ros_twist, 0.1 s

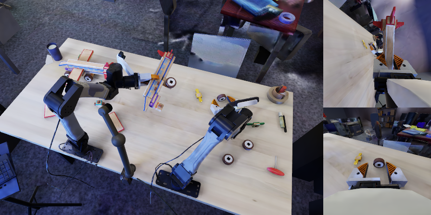R 511 -353 27, 82 54 -19, 54 -84 -2, 77. L 393 -3 210, 48 -87 -10, -27 -25 93, 31. Camera -246 -248 1037, 51 17 -85, 32 -95 0

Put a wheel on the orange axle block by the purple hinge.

right_twist: {linear: {x: 0.025, y: 0.016, z: -0.005}, angular: {x: -0.01, y: -0.04, z: 0.01}}
right_gripper: {position: 0.077}
left_twist: {linear: {x: 0.000, y: 0.000, z: 0.000}, angular: {x: 0.00, y: 0.00, z: 0.00}}
left_gripper: {position: 0.000}
